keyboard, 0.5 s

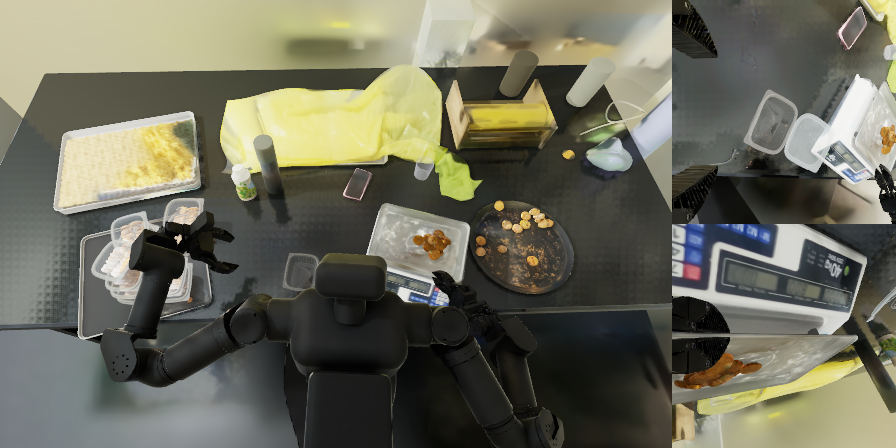R 361 1203 426, -43 42 80, 14 -84 52, 3. L -318 1115 464, 67 74 8, 29 -16 -94, 105. Camera 1327, 1 89 46, 100 -1 0

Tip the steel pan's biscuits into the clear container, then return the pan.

R> r20 s1 x3
